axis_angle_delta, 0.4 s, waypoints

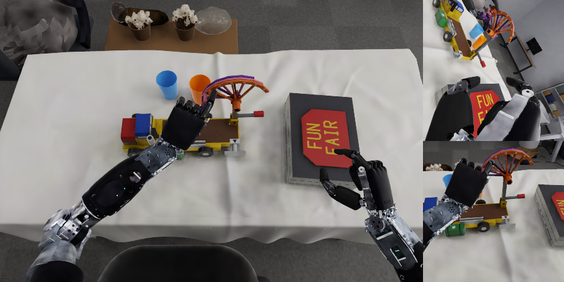R 320 -282 202, 77 59 -22, 51 -38 77, 43, tips 28 8 145, 17 73 142, 2 26 75, -14 30 76, -32 34 79. L 475 -19 207, 86 -49 -10, -8 -33 94, 63, tips -16 5 143, -6 90 138, 6 33 70, 22 35 69, 39 39 69. Camera 112 -23 772, 42 0 -91, -1 -100 0

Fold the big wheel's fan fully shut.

right position: 0.0 0.0 0.0; gripper: 5.0; thumb: 0.0 0.0 0.0; index: 0.0 0.0 0.0; middle: 0.0 0.0 0.0
left position: 0.0 -0.8 1.5; rotation: 1.00 0.00 0.01 12.1; gripper: 4.7; index: 0.0 0.1 0.0
